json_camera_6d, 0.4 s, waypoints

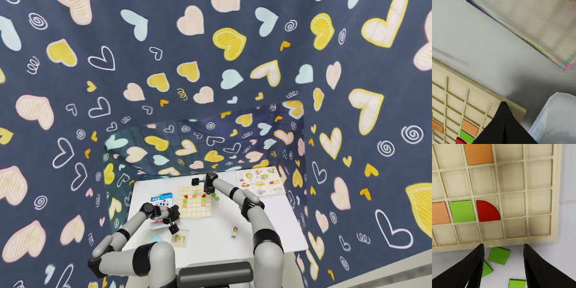R -46 294 1249, -11 65 75, 5 -75 66, 39. L -222 432 1164, 36 49 79, -85 53 6, 0. Camera 1164, -1 -68 -74
{"right": {"position": [-0.046, 0.294, 1.249], "rotation": [-0.993, -0.109, -0.055, 0.046, -0.748, 0.662], "gripper": 0.039}, "left": {"position": [-0.222, 0.432, 1.164], "rotation": [0.388, 0.695, -0.606, -0.849, 0.525, 0.059], "gripper": 0.000}}

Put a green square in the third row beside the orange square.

{"right": {"position": [0.004, 0.289, 1.256], "rotation": [-0.993, -0.110, 0.043, 0.110, -0.735, 0.669], "gripper": 0.041}, "left": {"position": [-0.223, 0.436, 1.164], "rotation": [0.387, 0.691, -0.610, -0.851, 0.523, 0.052], "gripper": 0.000}}
